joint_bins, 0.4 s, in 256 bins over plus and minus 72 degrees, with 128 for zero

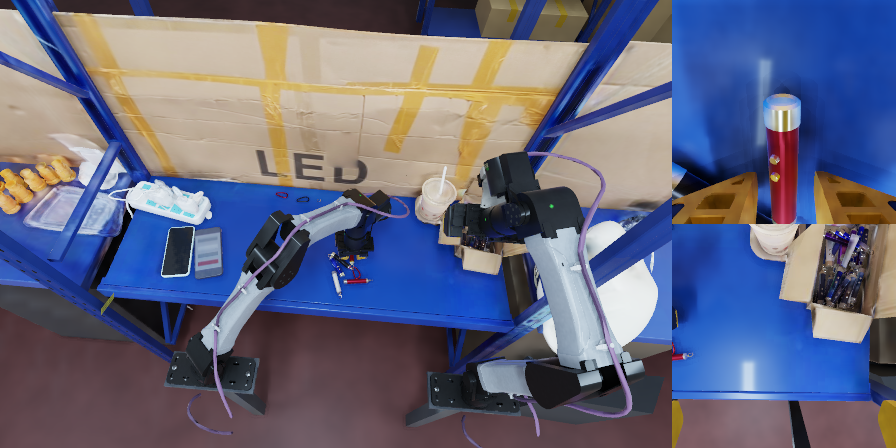R joints 16 78 98 -84 6 14, 273 -253 313, 44 1 -90, 0 -100 -1, 93. L joints -43 140 116 -67 0 -49, 343 -7 12, -1 1 -100, 11 -99 -1, 24. Camera -158 23 967, 53 2 -85, 7 -100 2

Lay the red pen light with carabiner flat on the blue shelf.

128 128 128 128 128 128 255 128 127 135 120 129 131 0
